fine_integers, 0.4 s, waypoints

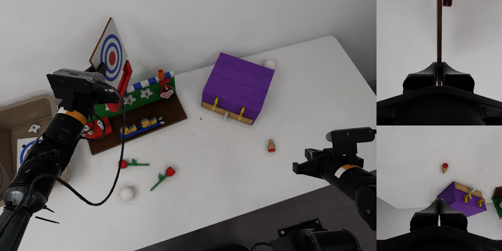R 200 -340 197, 57 -13 -81, 20 98 -1, 0. L 505 88 314, 86 -49 -16, 49 87 -6, 6. Camera 130 -7 767, 37 -11 -92, -30 -96 0
19965,-33982,19725,2531,25037,-1014,0,50521,8768,31402,3967,17088,-4244,597

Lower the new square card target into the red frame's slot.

19937,-33972,19696,2535,25055,-1009,10,50757,9787,30958,4341,16882,-3689,0
